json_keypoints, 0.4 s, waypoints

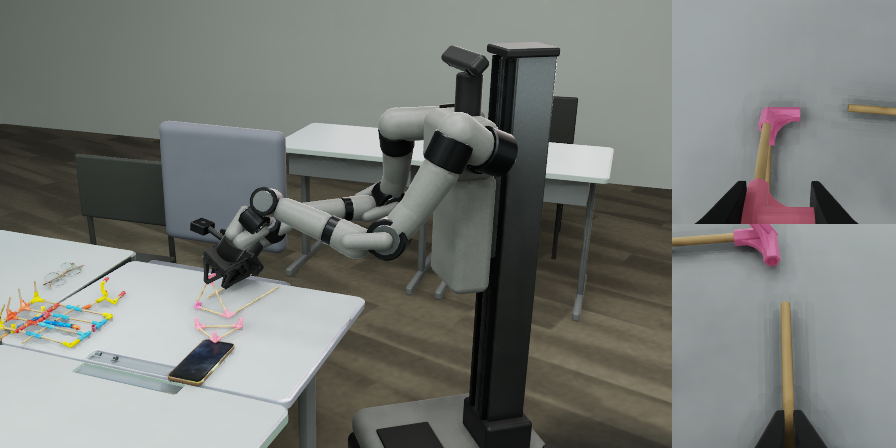R 573 -195 18, 63 53 -57, 65 -76 0, 3. L 617 -86 88, 42 -40 -81, -70 -71 -2, 24. Base. Camera 740 1604 832, -23 -91 -34, -97 24 0
{"right": {"points": [498.2, -259.5, 86.2, 565.9, -186.6, 18.2, 581.0, -204.3, 18.2]}, "left": {"points": [566.1, -38.1, 186.2, 601.4, -101.4, 88.0, 632.0, -70.3, 88.7]}, "base": [0.0, 0.0, 0.000]}

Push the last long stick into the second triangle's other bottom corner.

{"right": {"points": [498.7, -255.8, 81.6, 562.6, -179.0, 14.3, 576.5, -193.4, 14.0]}, "left": {"points": [564.1, -40.3, 186.3, 608.0, -94.9, 88.4, 622.0, -80.6, 88.8]}, "base": [0.0, 0.0, -0.001]}
